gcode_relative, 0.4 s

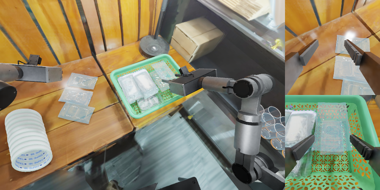R 588 -209 84, 67 17 -72, 25 -97 0, 68. L 687 271 106, 62 -16 -77, -26 -97 0, 50. Camera 286 68 559, 44 -23 -87, -26 -96 12

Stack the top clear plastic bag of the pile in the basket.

T1 G91 G1 X0.8 Y-0.6 Z-15.2 A0.0 B0.0 C0.0 S54.8
